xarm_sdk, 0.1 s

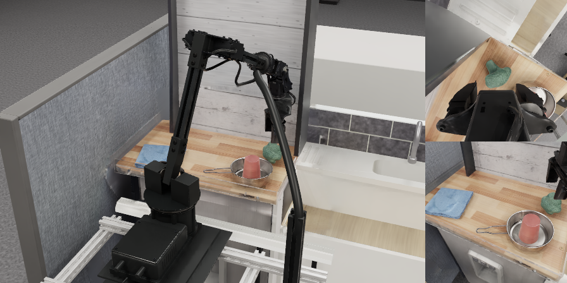R 354 -86 77, 0 1 -100, -85 -53 -1, 56. Camera -762 -407 678, 81 34 -48, 39 -92 0
arm.set_servo_cartesian([354.0, -85.5, 77.0, -179.5, 0.4, -58.3])
arm.set_gripper_position(850)

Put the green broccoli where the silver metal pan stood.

arm.set_servo_cartesian([353.3, -85.8, 74.0, -179.8, 0.4, -58.3])
arm.set_gripper_position(844)
